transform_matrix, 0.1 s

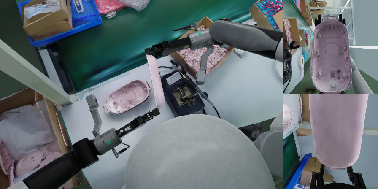R 420 -117 252, 17 98 -9, -5 10 99, 50. L 234 -47 236, 11 -99 10, -4 10 99, 40. Camera 123 47 1084, 21 -9 -97, -41 -91 0
right matrix: -0.985 -0.050 0.165 0.420 0.160 0.099 0.982 -0.117 -0.066 0.994 -0.089 0.252; gripper: 0.050
left matrix: 0.993 -0.039 0.108 0.234 0.112 0.097 -0.989 -0.047 0.028 0.994 0.101 0.236; gripper: 0.040

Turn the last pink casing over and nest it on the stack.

right matrix: -0.985 -0.042 0.166 0.420 0.161 0.095 0.982 -0.117 -0.057 0.995 -0.087 0.253; gripper: 0.054
left matrix: 0.994 -0.038 0.107 0.234 0.110 0.097 -0.989 -0.047 0.027 0.995 0.101 0.236; gripper: 0.000
